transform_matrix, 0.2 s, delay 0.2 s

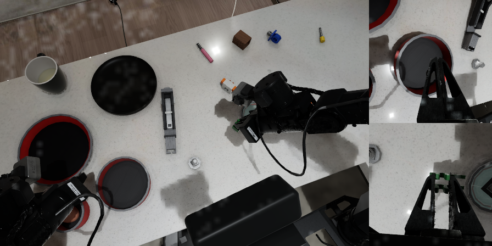R 316 -168 97, 37 29 -88, 41 -90 -13, 14. L 334 226 162, 52 -41 -75, -4 -89 46, 0. Camera 186 51 718, 29 -13 -95, -41 -91 0
right matrix: 0.834 0.410 0.369 0.316 0.314 -0.903 0.293 -0.168 0.453 -0.129 -0.882 0.097; gripper: 0.014
left matrix: 0.854 -0.037 0.519 0.334 0.211 -0.887 -0.410 0.226 0.476 0.460 -0.750 0.162; gripper: 0.000

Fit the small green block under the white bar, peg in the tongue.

right matrix: 0.713 0.645 0.274 0.350 0.534 -0.753 0.385 -0.110 0.455 -0.129 -0.881 0.098; gripper: 0.000
left matrix: 0.854 -0.037 0.518 0.333 0.211 -0.887 -0.411 0.226 0.475 0.460 -0.750 0.162
